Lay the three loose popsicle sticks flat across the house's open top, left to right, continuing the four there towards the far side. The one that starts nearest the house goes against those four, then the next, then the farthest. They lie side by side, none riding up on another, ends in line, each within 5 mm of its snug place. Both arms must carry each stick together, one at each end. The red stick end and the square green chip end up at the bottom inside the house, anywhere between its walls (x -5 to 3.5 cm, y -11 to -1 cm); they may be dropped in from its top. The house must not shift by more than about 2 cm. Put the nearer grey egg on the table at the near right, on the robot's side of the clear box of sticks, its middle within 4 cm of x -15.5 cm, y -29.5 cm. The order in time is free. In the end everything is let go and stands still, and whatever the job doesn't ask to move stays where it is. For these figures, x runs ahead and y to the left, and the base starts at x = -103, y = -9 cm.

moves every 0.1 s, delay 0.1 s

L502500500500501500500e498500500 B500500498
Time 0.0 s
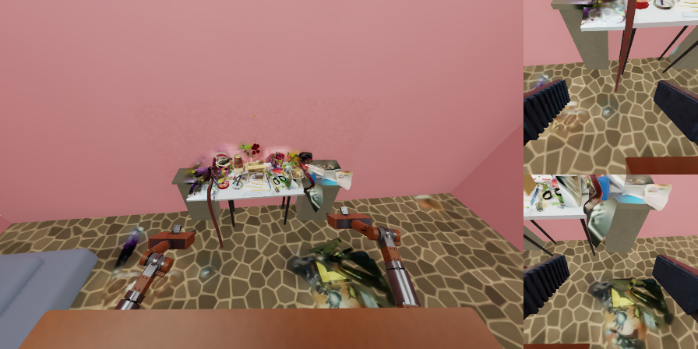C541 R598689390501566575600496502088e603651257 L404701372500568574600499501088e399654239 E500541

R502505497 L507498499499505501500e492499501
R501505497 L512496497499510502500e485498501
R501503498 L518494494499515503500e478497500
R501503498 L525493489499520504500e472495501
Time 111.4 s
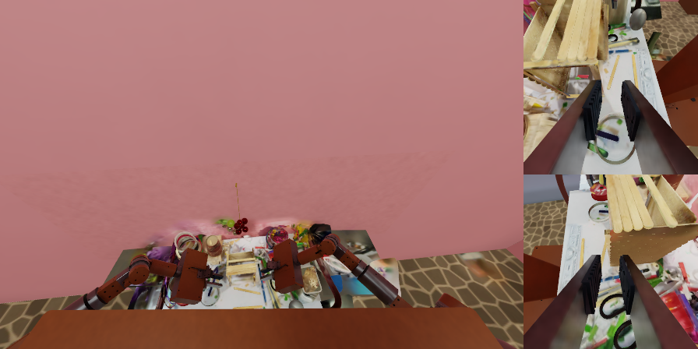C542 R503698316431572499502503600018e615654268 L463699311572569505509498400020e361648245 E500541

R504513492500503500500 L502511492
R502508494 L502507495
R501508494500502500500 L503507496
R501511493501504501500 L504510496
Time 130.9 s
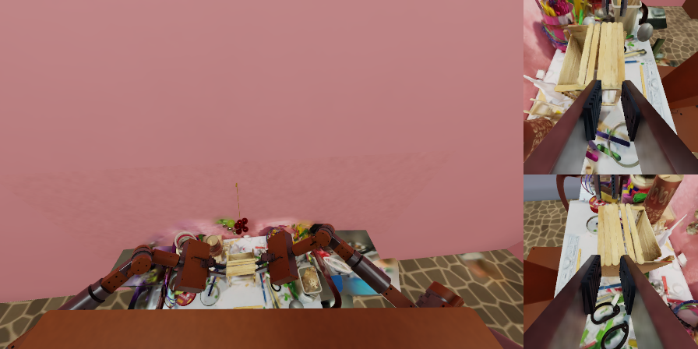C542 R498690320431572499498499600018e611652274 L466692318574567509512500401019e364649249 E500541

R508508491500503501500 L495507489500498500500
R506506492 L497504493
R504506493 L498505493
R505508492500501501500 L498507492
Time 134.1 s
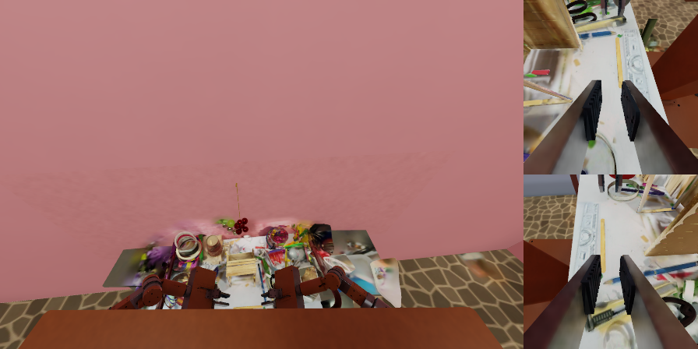C542 R504714299429570501500499600018e619657251 L470713299570571502503500400019e368652237 E500541

R498504500 L502504500
R498504500 L502504500
R497503499 L503503500
R498503499499499500500 L503503500
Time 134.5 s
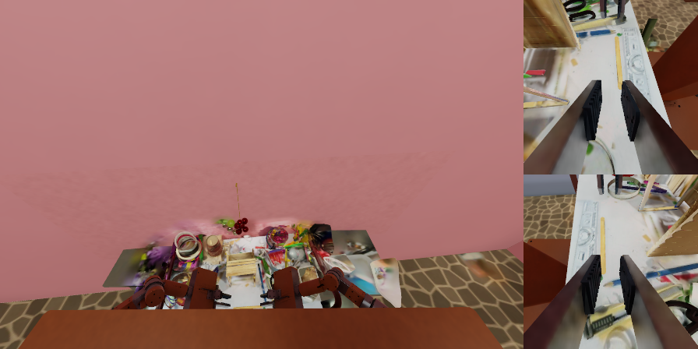C542 R503715299429570501500499600018e618657251 L471715298570571502503499400019e369653237 E500541

R498504500 L503503499
R498504501 L502503499
R498503500 L503503500
R498503499 L503504500
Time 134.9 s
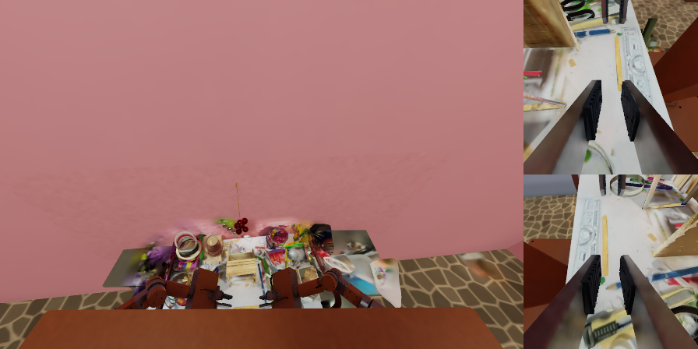C542 R502717298429570499499500600018e617658251 L472716298571571502503499400019e370653237 E500541

R498502499 L501502500
hold
hold
hold
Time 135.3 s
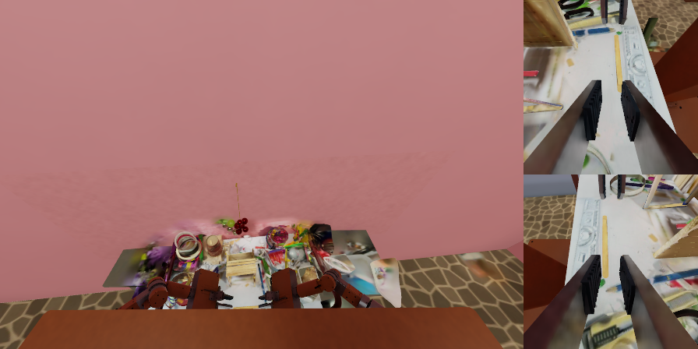C542 R501717298429570499499500600018e617658251 L473717298571571502503499400019e371654236 E500541

R498502502503500500500 L505501500503498500500
R495503503506500500500 L508503501506496501500
R493503501506500500500 L510503499505495501500
R493503501505500500500 L511503499505494500500
R493503502505500500500 L510503500505494500500
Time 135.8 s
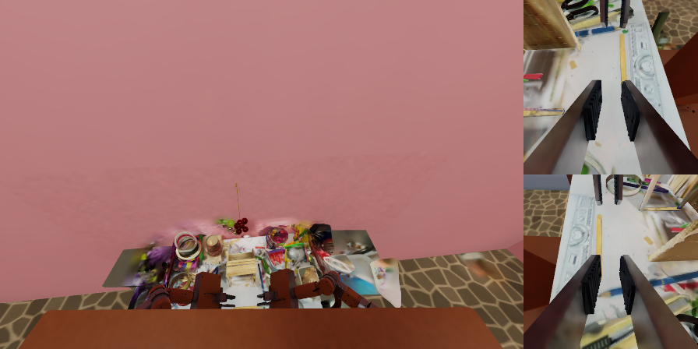C542 R500718300429570505499492600018e616658250 L476718299569572511508508401019e375655230 E500541

R494503502506500500500 L510503498505494500500
R496506500504500500500 L506506499503496499500
R498509499 L503509497
R499507500 L500507500
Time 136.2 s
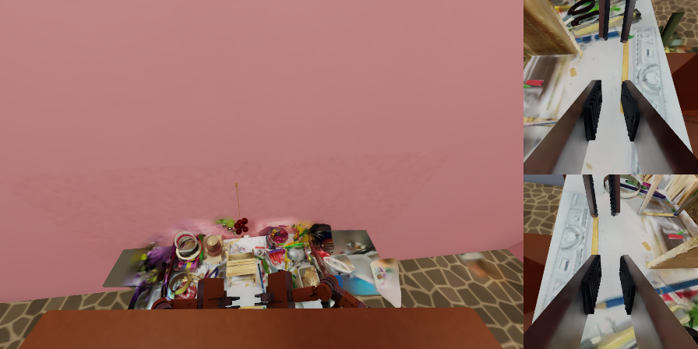C542 R497720300429570510499485599018e614659249 L479720298568570520516513402019e381657221 E500541

R500504500 L500504500
R500503500 L500503500
R500503500 L500504500
L500503500
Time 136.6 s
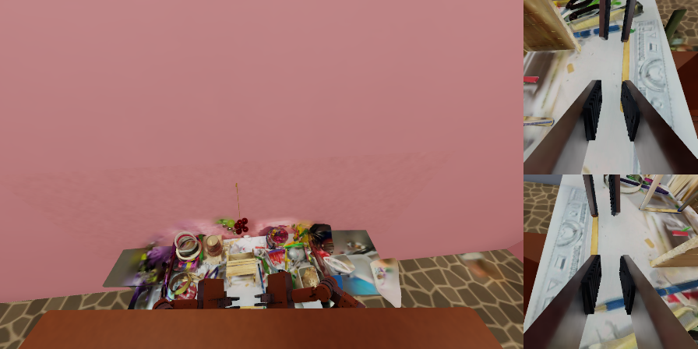C542 R497722301429569510500485599018e614659249 L479721299569570521516513402019e381657222 E500541

hold
R499501501 L499501502501501501500
R498501503500501500500 L497501504
R497500504e494502496 L497500505500502500500
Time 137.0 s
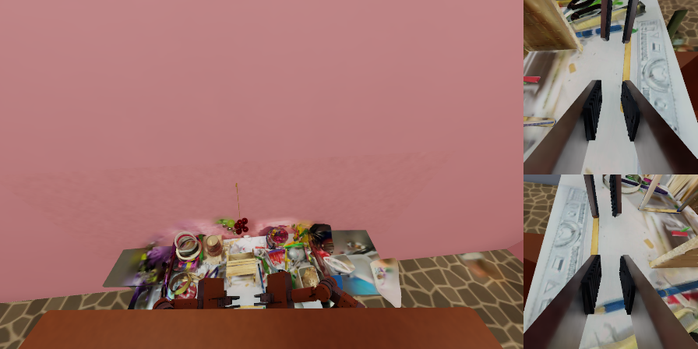C542 R497722301429569510500485599018e614659249 L479721299569570521516514402019e381657222 E500541

R497500504500501500500 L497500505
R497501504 L496501506
R497501504500501500500 L497501505
R497501504 L497501505500502500500
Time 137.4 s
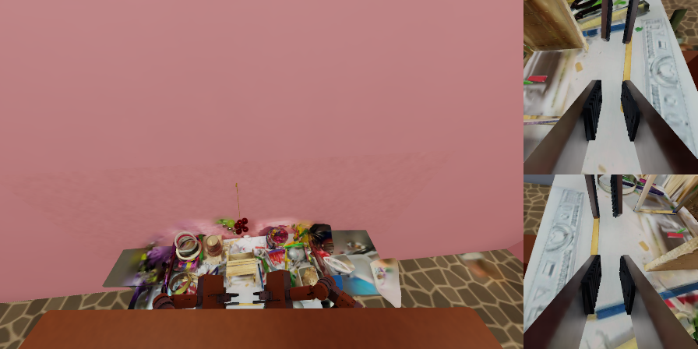C542 R496722303429569512502485599018e611660248 L478721302569570520514514402019e379657226 E500541

R497501504500501500500 L497501505
R498501502 L498501504
hold
R501496500 L500496500
